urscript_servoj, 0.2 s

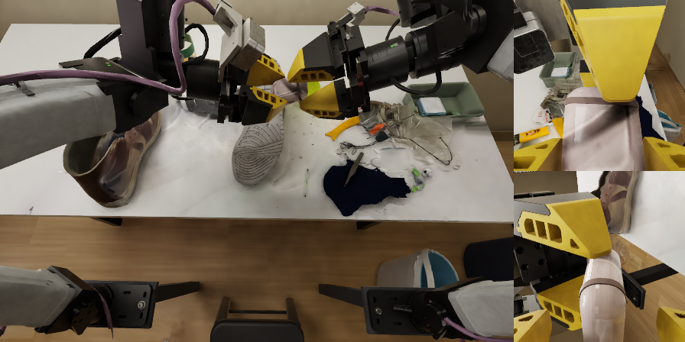R joints 17 96 82 -47 -62 35, 310 -58 252, -5 91 -40, -2 -40 -92, 60. L joints -29 96 66 6 58 20, 317 -23 243, 2 -98 -22, -100 -3 2, 45. Camera 57 2 542, 39 1 -92, 2 -100 -1
servoj([0.3033, 1.6713, 1.4284, -0.8119, -1.0899, 0.6091]) # right
rq_move(93) # right
servoj([-0.5004, 1.6797, 1.1481, 0.1049, 1.0065, 0.3456]) # left
rq_move(133) # left

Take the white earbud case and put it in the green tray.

servoj([0.3215, 1.6667, 1.4079, -0.7397, -1.0532, 0.6673]) # right
rq_move(95) # right
rq_move(143) # left
